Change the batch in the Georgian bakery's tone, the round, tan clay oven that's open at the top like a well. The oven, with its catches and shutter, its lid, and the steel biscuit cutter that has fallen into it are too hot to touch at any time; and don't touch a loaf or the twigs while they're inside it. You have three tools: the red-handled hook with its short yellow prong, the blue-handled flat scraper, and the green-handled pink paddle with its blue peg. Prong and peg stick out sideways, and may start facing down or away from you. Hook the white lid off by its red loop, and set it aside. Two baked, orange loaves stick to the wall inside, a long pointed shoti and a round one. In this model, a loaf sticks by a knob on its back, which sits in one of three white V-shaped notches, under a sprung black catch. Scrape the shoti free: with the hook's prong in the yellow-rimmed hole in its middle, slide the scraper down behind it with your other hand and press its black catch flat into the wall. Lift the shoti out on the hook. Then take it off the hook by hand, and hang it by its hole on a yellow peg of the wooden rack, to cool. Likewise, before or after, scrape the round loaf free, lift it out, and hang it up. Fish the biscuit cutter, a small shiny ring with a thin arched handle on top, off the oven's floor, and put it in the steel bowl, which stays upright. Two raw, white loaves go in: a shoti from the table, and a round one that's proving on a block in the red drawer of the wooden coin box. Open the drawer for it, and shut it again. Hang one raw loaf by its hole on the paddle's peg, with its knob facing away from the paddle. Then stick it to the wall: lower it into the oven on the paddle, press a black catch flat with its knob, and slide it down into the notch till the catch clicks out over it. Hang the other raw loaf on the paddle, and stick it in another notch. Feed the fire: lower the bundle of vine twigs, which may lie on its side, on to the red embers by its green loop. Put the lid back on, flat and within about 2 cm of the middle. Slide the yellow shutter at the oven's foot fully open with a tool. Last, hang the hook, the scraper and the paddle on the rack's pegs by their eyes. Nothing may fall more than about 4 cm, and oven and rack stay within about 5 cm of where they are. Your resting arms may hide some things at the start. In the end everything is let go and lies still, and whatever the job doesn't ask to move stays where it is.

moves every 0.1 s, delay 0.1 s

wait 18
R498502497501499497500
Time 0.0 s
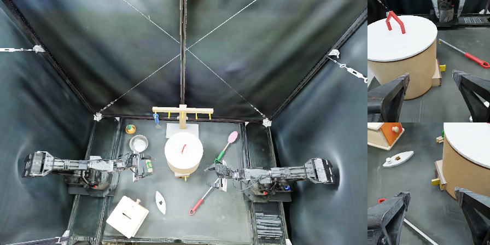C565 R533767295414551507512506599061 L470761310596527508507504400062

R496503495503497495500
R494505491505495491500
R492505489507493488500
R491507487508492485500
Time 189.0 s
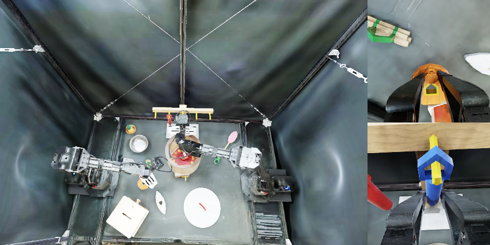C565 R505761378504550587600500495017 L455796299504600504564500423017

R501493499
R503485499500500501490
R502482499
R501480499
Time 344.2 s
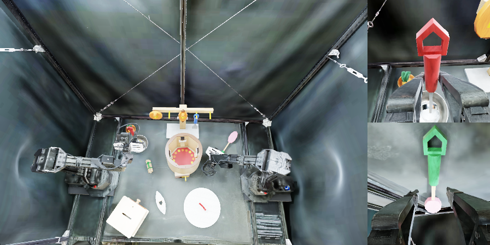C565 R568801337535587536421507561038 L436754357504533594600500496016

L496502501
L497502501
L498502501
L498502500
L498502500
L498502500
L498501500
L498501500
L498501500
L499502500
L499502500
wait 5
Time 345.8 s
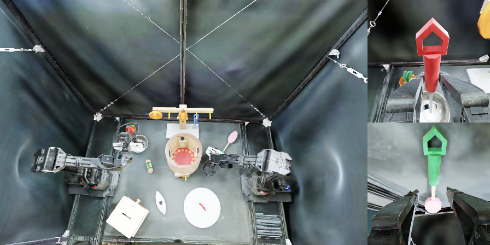C565 R568801337535587536421507561038 L436754358503534594600500497016

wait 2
R502507502 L499500493500499500490
R504514504 L498500486
R506518505500501501500 L500500480
R507518507 L502500477
R508516508 L501496480
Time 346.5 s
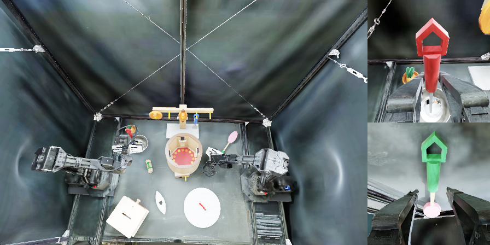C565 R569806338534587536421505560038 L434755352501534594600501498016

R509515507 L501493484
R509514506 L502481489
R509514506 L503470492
R507509504 L506468494
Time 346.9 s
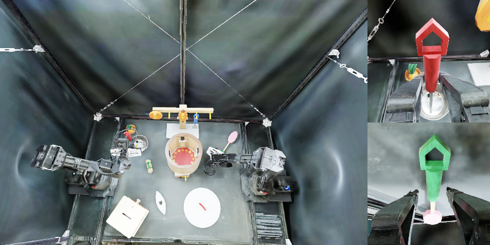C565 R571811340533587536421505561038 L434750349501533594600502498016

R505505503 L507471495
R501500501500500500500 L520481500
R498497501501500501500 L532488505501500499490
R498497501 L541496510
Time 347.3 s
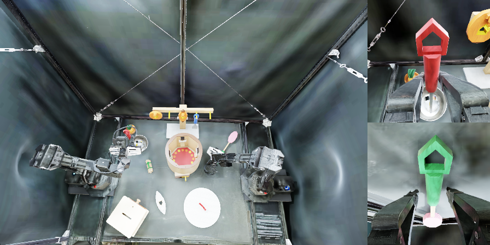C565 R571812341533587536420505560038 L439743348502533594600502498016

R499497501 L542499514501499498490
R499498501 L541500514500499497490
R499498501 L541501515500499497490
R499498500 L541502515500500497490
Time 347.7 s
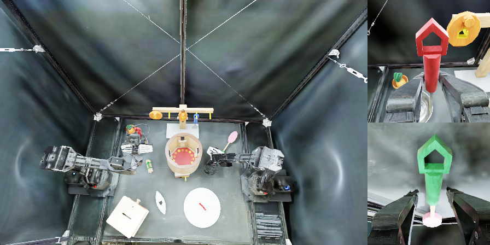C565 R571812341533587536420505560038 L452745352500533594600503499016

R499498500 L541502515500500497490
R500497500 L540502516500500497490
R499498500 L541501517501500497490
R499498501 L540501516501500496490
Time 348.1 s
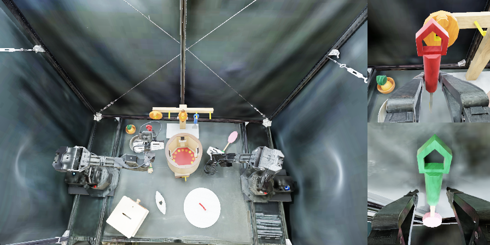C565 R571812341533587537421505560038 L466748357499533594600503500016

R500498500 L540501517501500496490
R500498500 L540500517501500496490
R499498501 L536499516501500496490
R499498501 L532499514
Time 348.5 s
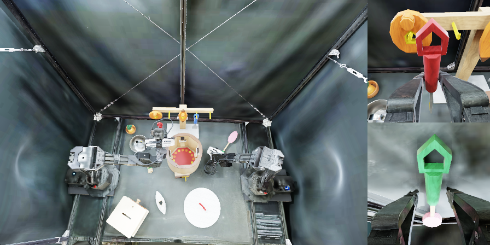C565 R571812341533587537421505560038 L479751362499533594600502500017

R499498501 L529498514
R500498500 L519503513500501498490
R500498500 L508506512500501499490
R499498500 L502506510
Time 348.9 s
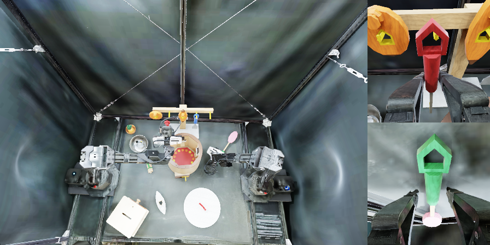C565 R571811341533587537420505560038 L485755366499533594600503500017

R499498500 L501503506
R499498501 L500502505
L500501505
L501501506
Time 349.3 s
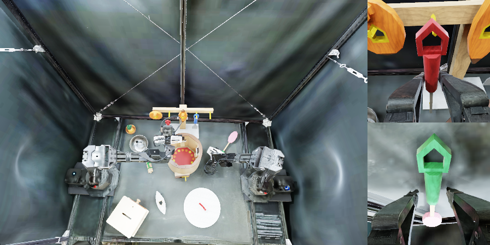C565 R571811341533587537420505560038 L485758368500533594600503499017

L501502506
L500501505
L500498503
L501495501
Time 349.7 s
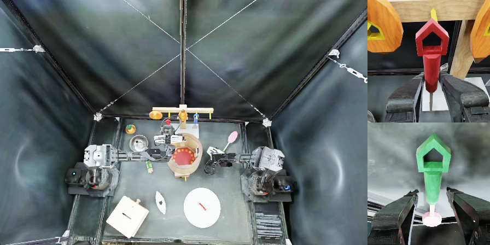C565 R571811341533587537420504560038 L485760370499533594600503500017

L502493501
L504491500501500497490
L504490500501500497490
L504490500501500497490
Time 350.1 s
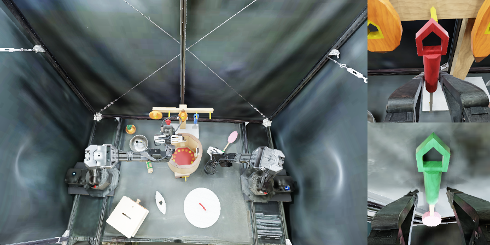C565 R571811341533587537420504560038 L486760370499533594600503500016

L503490500501501496490
L503490500501501496490
L503490500500501497490
L502490500500500497490
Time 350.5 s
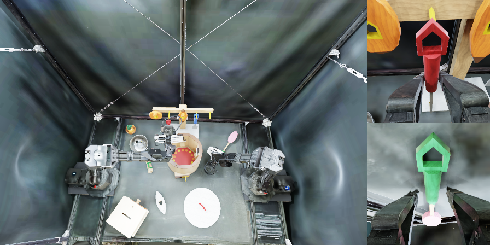C565 R571811341533587537420504560038 L486760370500533594600503499016

L502490500500500497490
L502490500501500497490
L502490500501500497490
L502490500501500497490
L502489500501500496490
L503490500501500496490
L502490500501500497490
L502487504501500496490
L503486507501500495490
L503486507501500495490
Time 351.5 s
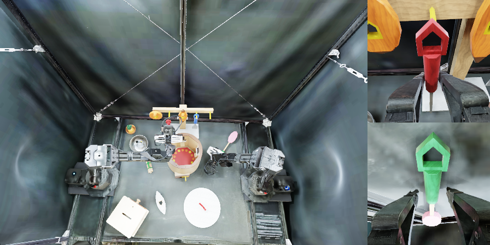C565 R571811341533587537420504560038 L486760371499533594600503500016

L504489506502500496490
L505493505502501497490
L506496504
L505494504
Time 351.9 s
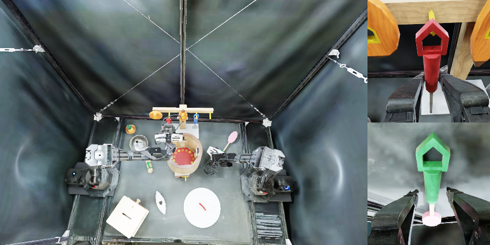C565 R571811341533587537420504560038 L487760372500532595600503499016

L503492502501500497490
L503490502501500497490
L502491500
L501492500500500498490
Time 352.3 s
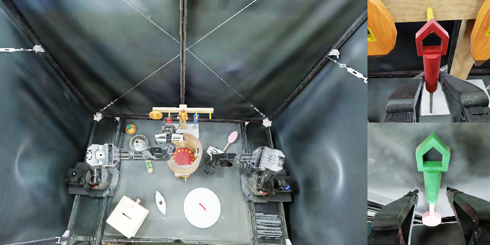C565 R571811341533587537420504560038 L487761372500532595600503499016

L500492500
L501492500
L501491501501500497490
L501491500
L501491501501500497490
L501492500
L501492500
L500491500
L500492500
L501492500
L500491500
L500491500
L501491501
L501492500
L500491500
L501492500
L500491500
L501487500500499496490
L501484500500499494490
L503481498500500494490
